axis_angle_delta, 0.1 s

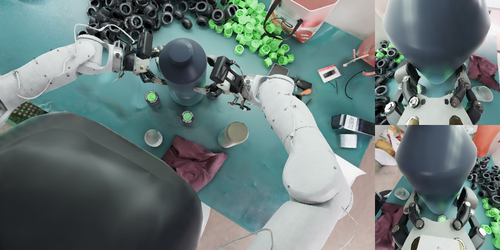R 462 54 233, -12 96 -27, 99 13 0, 102. L 432 149 223, 43 -86 -27, -89 -45 0, 91. Camera 195 -55 1007, 13 8 -99, 50 -87 0

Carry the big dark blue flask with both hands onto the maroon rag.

right position: -0.2 0.3 0.1; rotation: 0.81 0.19 0.56 0.4; gripper: 9.9
left rotation: -0.67 -0.59 0.44 0.1; gripper: 9.1
